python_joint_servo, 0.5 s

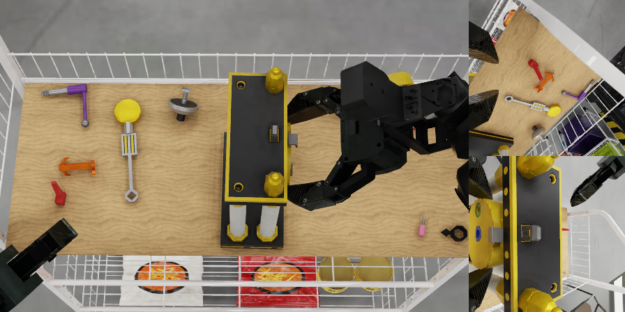R joints -61 -30 67 -67 -31 18 60, 564 -15 156, 2 78 -63, 100 -3 0, 82. L joints 8 46 -2 -116 117 29 53, 474 262 102, 61 -24 -76, 40 -73 56, 36. Camera 238 30 1025, 35 0 -94, 1 -100 0
right.servo_j([-1.057, -0.522, 1.164, -1.168, -0.548, 0.310, 1.048])
right.gripper.move(0.082)
left.servo_j([0.136, 0.797, -0.030, -2.021, 2.048, 0.498, 0.929])
left.gripper.move(0.036)

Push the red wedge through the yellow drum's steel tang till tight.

right.gripper.move(0.040)
left.servo_j([0.124, 0.866, -0.141, -2.054, 1.686, 0.554, 0.781])
